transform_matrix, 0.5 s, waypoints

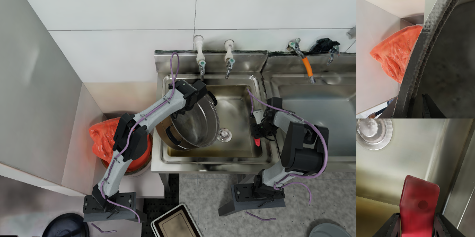R 263 -363 179, 16 6 -99, 15 -99 -3, 29. L 372 51 305, 44 43 -79, -1 -87 -48, 15. Camera -127 23 1137, 46 -2 -89, -7 -100 -1
right matrix: 0.976 0.152 0.158 0.263 0.145 -0.988 0.058 -0.363 0.165 -0.034 -0.986 0.179; gripper: 0.029
left matrix: 0.900 -0.011 0.435 0.372 -0.219 -0.875 0.432 0.051 0.376 -0.484 -0.790 0.305; gripper: 0.015

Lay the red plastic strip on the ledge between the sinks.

right matrix: 0.992 0.026 0.126 0.233 0.021 -0.999 0.036 -0.454 0.127 -0.033 -0.991 0.195; gripper: 0.000
left gripper: 0.000
